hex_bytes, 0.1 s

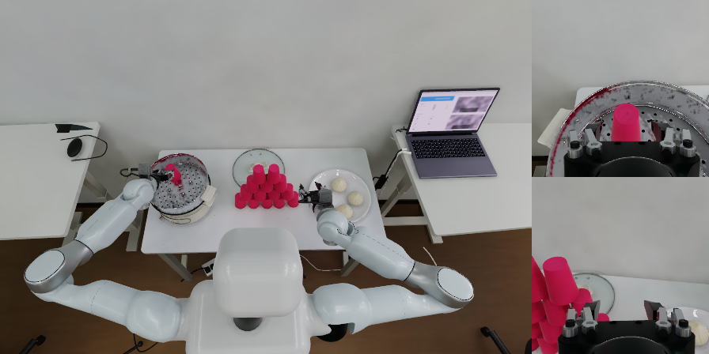R 163 1060 596, -14 56 82, 99 2 15, 61. L -458 1147 716, 1 68 73, 100 -1 0, 61. Camera 1414, -1 86 51, 100 1 0

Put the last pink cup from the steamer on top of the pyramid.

7C78907CA7DA7E9800416800800800800800800419
